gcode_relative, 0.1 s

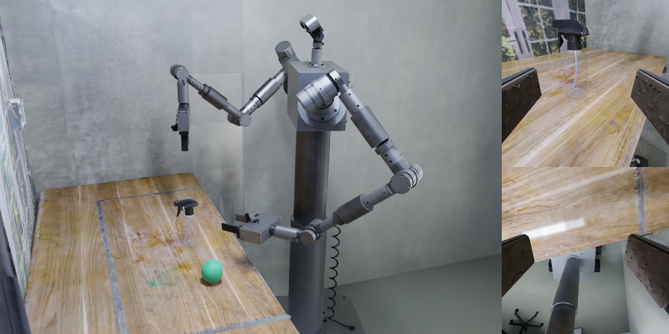R 541 -104 290, 0 0 -100, 2 -100 0, 78. L 356 288 120, 82 -57 -7, -57 -82 -1, 78. Base. Camera 378 1848 899, -5 -94 -34, -100 6 0

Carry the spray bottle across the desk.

M100 (base) 4.9 0.5 -0.2
